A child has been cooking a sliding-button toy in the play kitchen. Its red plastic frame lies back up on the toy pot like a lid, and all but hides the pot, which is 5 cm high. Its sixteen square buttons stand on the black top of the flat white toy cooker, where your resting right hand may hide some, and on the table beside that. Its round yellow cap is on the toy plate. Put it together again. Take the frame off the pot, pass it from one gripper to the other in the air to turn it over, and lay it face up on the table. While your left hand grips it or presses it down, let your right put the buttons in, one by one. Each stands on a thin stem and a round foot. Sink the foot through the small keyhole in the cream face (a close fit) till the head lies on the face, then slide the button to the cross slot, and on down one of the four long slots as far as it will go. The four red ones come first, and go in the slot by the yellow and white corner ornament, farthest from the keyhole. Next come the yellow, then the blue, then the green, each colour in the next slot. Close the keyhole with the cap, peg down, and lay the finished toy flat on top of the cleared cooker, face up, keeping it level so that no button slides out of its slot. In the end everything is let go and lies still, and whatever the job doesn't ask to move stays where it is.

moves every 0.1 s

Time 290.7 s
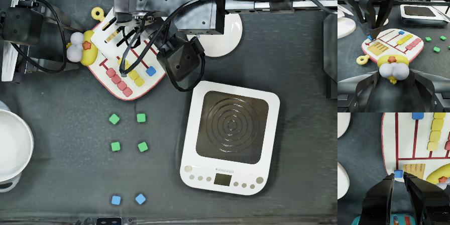C596 R504714283497600500428498431013 L485718275589545488511504599052

R498502505
R497503506
R498502504
R498501503
R498501502
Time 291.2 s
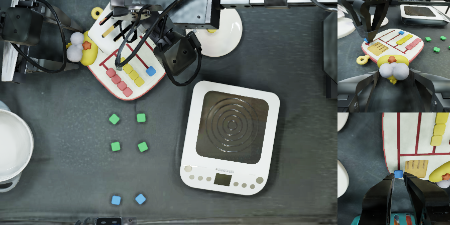C596 R503715285497600500427498431013 L485718275589545488511504599052

hold
hold
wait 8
R499500500
R498500501
R498502501
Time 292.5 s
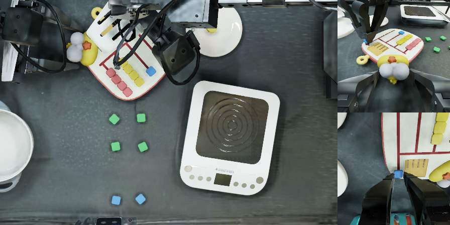C596 R503715285497600500428498431012 L485718275589545488511504599052

R498504501
R499505500
R499505500
R500504500
R500503500
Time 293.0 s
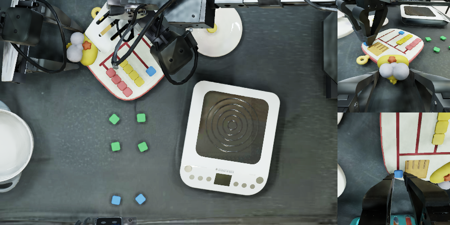C596 R502716286497600500428498431012 L485718275589545488511504599052

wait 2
R501500497
R502499495499500500490
R503498493499499501490
R503497491
R504497491
R506498491
R507498489
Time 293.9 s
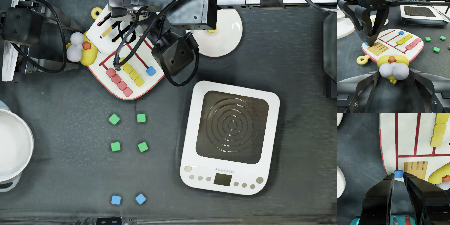C596 R503717285496600500428497431012 L485718274589545488511504599052

R509499489
R508499489
R509499490
R510500491
R511501491
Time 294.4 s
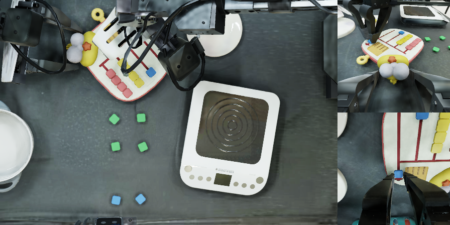C596 R505717283495600500428496431013 L485718274588545488512504599052

R510500490
R510501490
R508501492
R507500493
R506501494
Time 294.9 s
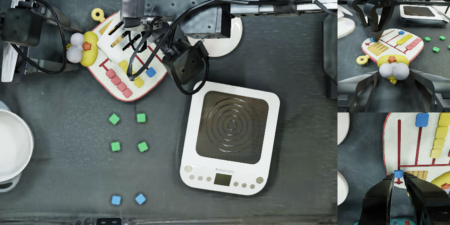C596 R506717282495600500428496431013 L485718274588545488512504599052

R505500495
R506500495
R506500495
R505500496
R502500498
hold
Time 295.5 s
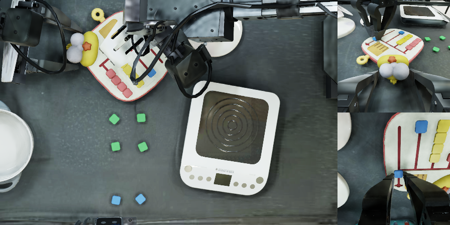C596 R507717280495600500428496431013 L485718274588545488512504599052

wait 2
R501499499
R501498497500501499490
R501498497
R499498496
R498498496
R497498495
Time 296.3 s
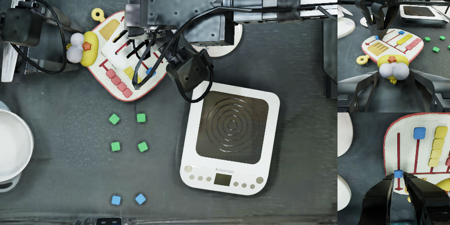C596 R508717279497600500427498432013 L485718274588545488512504599052

R496498495
R495498494
R493499494
R490500493
R488501493
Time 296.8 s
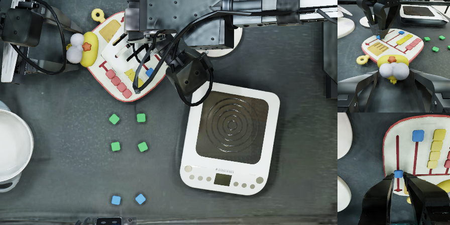C596 R509717278498600500427499432013 L485718274588545487512504599052

R486500492
R485501489
R500500500500500500490
L502498501
L501499501
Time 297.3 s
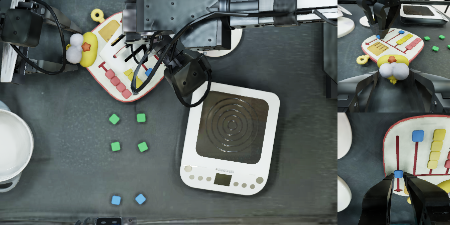C596 R509717278499600500426500433013 L484719274588545487512504599052

R497499499
R498500499
R497499502
R497497505500499503490
R497496507500500504490 L502498501
R497496505500500503490 L501499501
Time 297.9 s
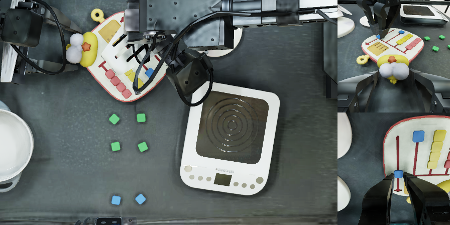C596 R509717278498600500427498431013 L484719274588545488512504599052

R498497505
R496497502
R495498500
R495498500
R495498501
R495498502
R495498502
R496499500
R496499501
R496498501
R497499501
R497499499
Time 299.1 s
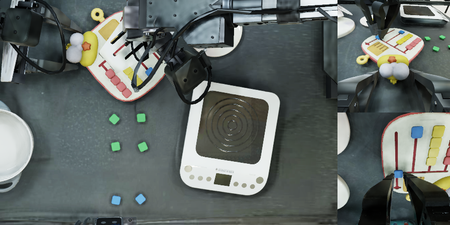C596 R507716279496600500427497432013 L484718274588545488512504599052

hold
hold
hold
R499501498500499499490
R497502496
R496502494
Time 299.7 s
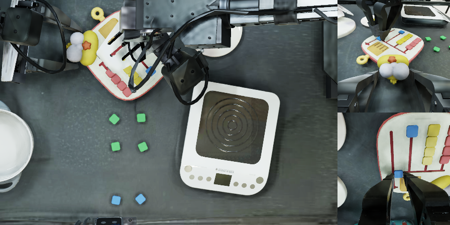C596 R506716278496600500427497431013 L485718275588545488511504599052

R496503493500498499490
R498502494
R498501496
R499502496
R498501495
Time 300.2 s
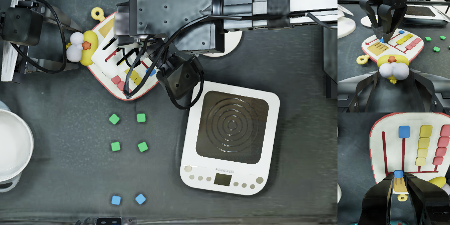C596 R504716276496600500428497431013 L485718275588545488511504599052

R498502493
R497501493
R497501493
R498503494
R498503494
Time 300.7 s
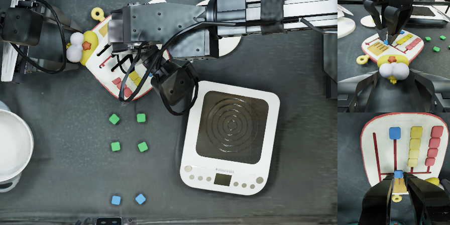C596 R502716274496600500428497431013 L485718274588545488512504599052

R501501498
R503499501500501499490
R505498503
R505499503
R505499503
R505499502
R504499502
R505499502
R504499502
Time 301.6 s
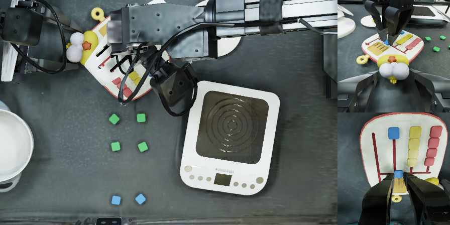C596 R502716274496600500427497431013 L485718274588545488512504599052

R503499501
R502499500
hold
hold
hold
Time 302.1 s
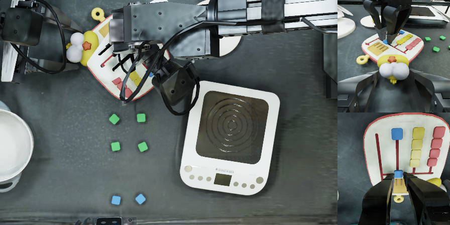C596 R503716274497600500427498431013 L485718274588545488512504599052

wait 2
R501498499
R504496500500500501490
R503496500
R503497498
R503498497
R504499495 L499502500
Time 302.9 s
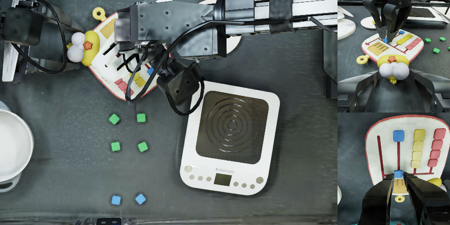C596 R505715274496600500427497432013 L485718274589544488511504599052

R506500494 L498502500
R506500494 L498502500
R505500494 L498502500
R506500494 L499502500
R505499494 L499502500
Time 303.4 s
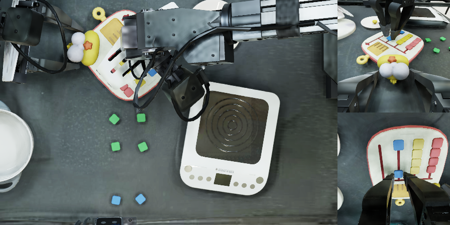C596 R507716272496600500427497432013 L485718274589544488511504599052

R505500494
R505500493
R505500493
R505500493
R506501493
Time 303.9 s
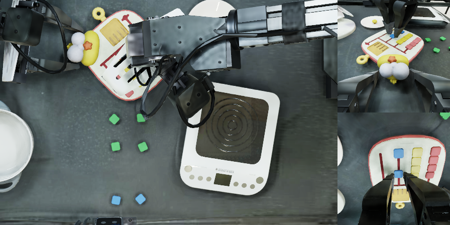C596 R509715270496600500427497432013 L485718274589545488512504599052

R505500494
R505500493
R505501493
R504500494
R505501494
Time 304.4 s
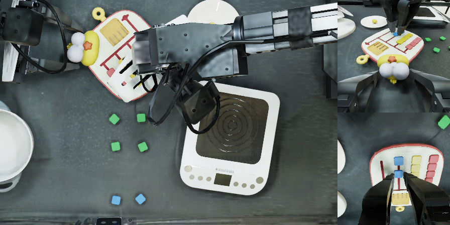C596 R511716268496600500427497432013 L485718274589545488512504599052

R506501493
R505501494
R504501494
R504501494
R501503496
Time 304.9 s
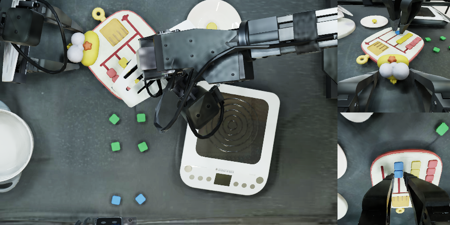C596 R512716266495600500427496432013 L485718274589545488512504599052

R499505495
R499504496
R499504496
R500504496
R499504496
R500505496
R500504496
R500503497
R500502498
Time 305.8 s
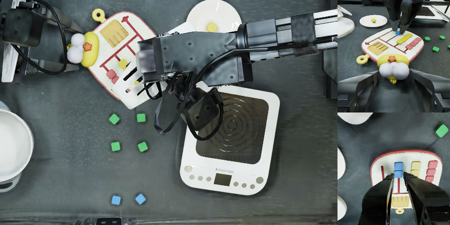C596 R512716265496600500427497432013 L485718274588545487512504599052

R500501498
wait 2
L500498501
hold
R500500499500499500514
R500500499500499500506
hold
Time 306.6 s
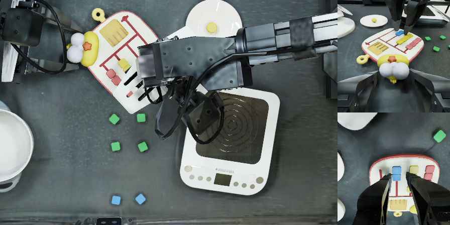C596 R512717264496600500428497431019 L485719274588545488512504599052

R498499504
R499499505
R499499505
R498500504
R499487499501501500513
R498475493500501500513
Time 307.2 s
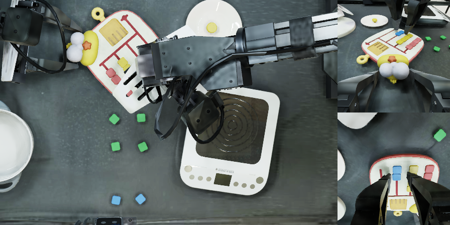C596 R512716264497600500427498431026 L485719275588545488511504599052

R498477478500500500508
R496482464
R497488458 L501499499
R497493457
R498497458
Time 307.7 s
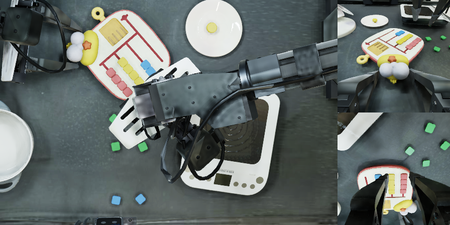C596 R511710250497600500427498431031 L485718275588545488511504599052

R498499459500500499500
R498499457
R497499457
R498499457
R499499456500499499500
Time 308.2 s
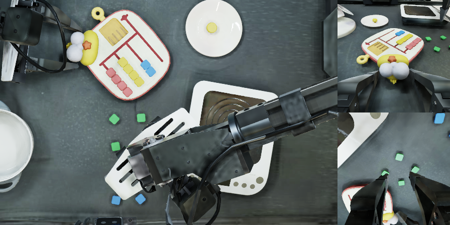C596 R510710232498600500427499432031 L485718275588545488511504599052

R498499456
R498499456
R499502456500500499500
R499504459
R499504464
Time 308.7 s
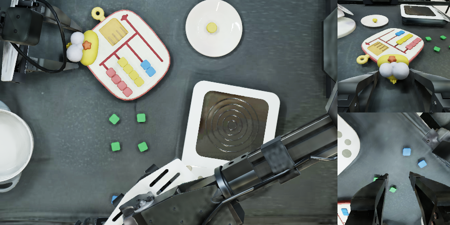C596 R510712215500600501427500431031 L485718275588545488511504599052

R499501476
R499506485
R500510491
R499512493
R499510494
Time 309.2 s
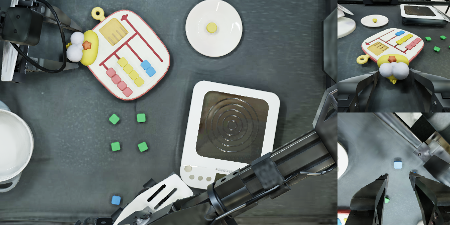C596 R509716210500600501427501431031 L485718275588545488511504599052

R501509495
R501505495
R502505495
R502506497
R503507497
